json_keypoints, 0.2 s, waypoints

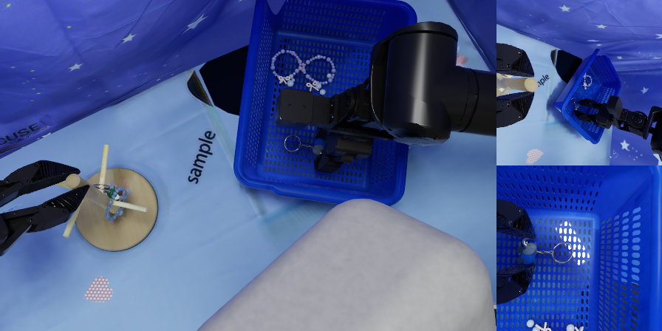R 310 -184 20, 11 19 -98, 85 -52 0, 35. L 370 165 268, 11 -78 -62, -99 -14 0, 19. Camera 158 26 1012, 18 -9 -98, -44 -90 0
{"right": {"points": [296.8, -206.4, 136.9, 286.8, -169.7, 19.8, 333.8, -198.6, 19.7]}, "left": {"points": [356.9, 258.7, 341.5, 350.5, 162.3, 267.7, 388.9, 167.6, 267.7]}}

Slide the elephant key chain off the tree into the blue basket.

{"right": {"points": [296.7, -206.1, 136.9, 280.6, -165.9, 19.7, 340.0, -202.4, 19.8]}, "left": {"points": [357.1, 259.5, 342.3, 360.2, 164.4, 268.5, 380.0, 167.1, 268.4]}}
